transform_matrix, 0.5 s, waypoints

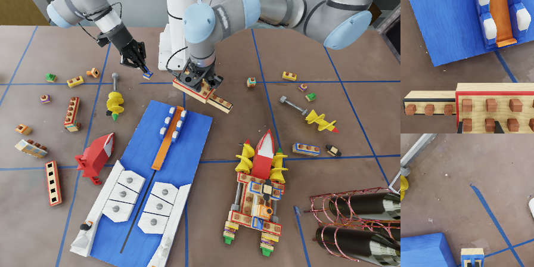R 235 -161 129, 26 44 -86, -87 50 0, 6. L 321 84 134, -21 14 -97, -58 -81 1, 46. Camera 795 8 705, -42 7 -91, 6 100 5
right matrix: -0.430 -0.865 0.258 0.235 -0.745 0.502 0.440 -0.161 -0.510 -0.002 -0.860 0.129; gripper: 0.006
left matrix: 0.788 -0.581 -0.205 0.321 -0.564 -0.814 0.139 0.084 -0.248 0.006 -0.969 0.134; gripper: 0.046

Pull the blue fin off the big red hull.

right matrix: -0.433 -0.864 0.258 0.226 -0.744 0.504 0.439 -0.200 -0.509 -0.002 -0.861 0.057; gripper: 0.000
left matrix: 0.172 -0.985 -0.030 0.455 -0.963 -0.175 0.207 -0.003 -0.209 -0.006 -0.978 0.225; gripper: 0.006
